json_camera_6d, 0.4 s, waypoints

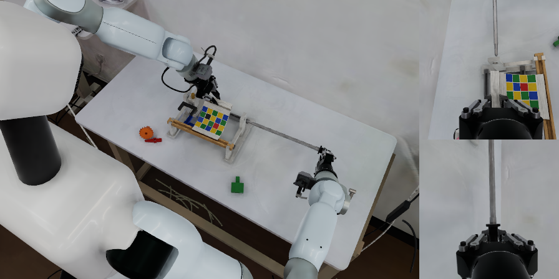R 399 43 1244, 25 -42 87, 22 -85 -48, 21. L 29 -140 1302, 43 40 81, -45 87 -20, 19. Camera 1183, -2 -55 -84
{"right": {"position": [0.399, 0.043, 1.244], "rotation": [-0.944, -0.308, 0.116, 0.219, -0.852, -0.476], "gripper": 0.021}, "left": {"position": [0.029, -0.140, 1.302], "rotation": [0.786, 0.278, -0.553, -0.447, 0.873, -0.196], "gripper": 0.019}}

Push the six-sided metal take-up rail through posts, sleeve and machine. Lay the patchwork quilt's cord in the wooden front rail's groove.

{"right": {"position": [0.399, 0.043, 1.244], "rotation": [-0.945, -0.308, 0.115, 0.219, -0.852, -0.476], "gripper": 0.000}, "left": {"position": [0.033, -0.131, 1.330], "rotation": [0.790, 0.266, -0.553, -0.439, 0.875, -0.206], "gripper": 0.000}}
